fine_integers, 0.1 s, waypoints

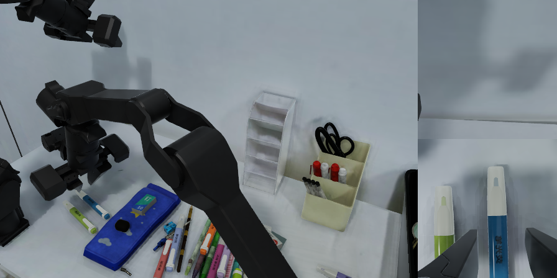R 137 219 56, 9 33 -94, 97 -26 0, 25. L 358 311 290, 78 -1 -63, 0 -100 2, 86. Camera -221 -263 536, 74 38 -56, 45 -89 0
13687,21879,5649,-23020,-17671,-4123,2539,35841,31101,28978,28175,196,13438,8600

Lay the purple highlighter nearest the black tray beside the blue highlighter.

17080,18911,7371,-24637,-15512,-4120,2550,35854,31125,29019,28172,218,13464,8600
